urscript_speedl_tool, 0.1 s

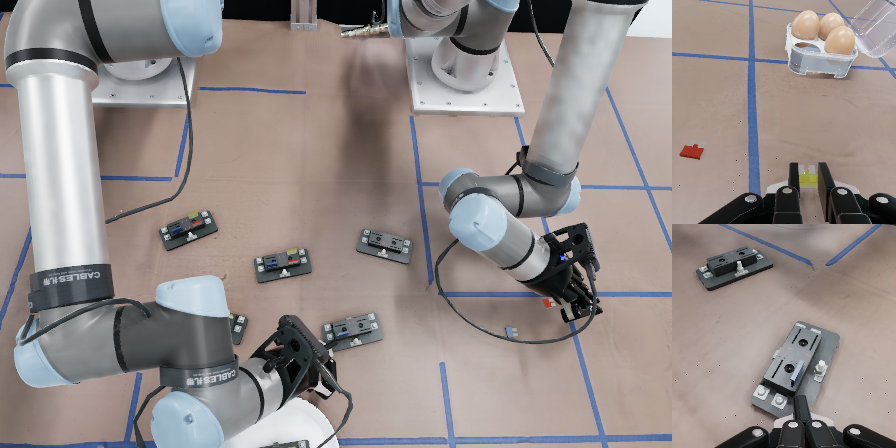R 35 778 218, 55 68 49, 66 0 -75, 0. L 485 761 294, 81 54 -21, -14 -18 -97, 16. Camera 798, 5 86 50, 100 -6 0

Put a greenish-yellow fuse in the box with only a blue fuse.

speedl(in_tool([0.000, 0.000, 0.000, 0.00, 0.00, 0.00]), a=5) # right
rq_move(254) # right
speedl(in_tool([0.016, 0.018, -0.041, -0.09, -0.24, -0.63]), a=5) # left
rq_move(255) # left
